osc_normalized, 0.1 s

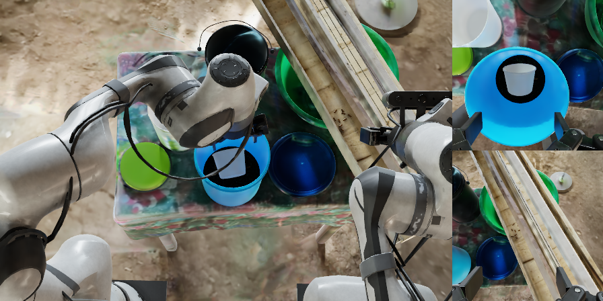R 346 -332 392, 48 1 -88, 2 -100 -1, 88. L 359 -12 275, -1 -4 -100, 20 -98 4, 88. Camera -75 -2 1471, 33 1 -94, 2 -100 0

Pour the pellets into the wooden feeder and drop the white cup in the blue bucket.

[0.000, 0.000, 0.000, 0.000, 0.000, 0.000, -1.00, 0.000, 0.000, 0.000, 0.000, 0.000, 0.000, -1.00]
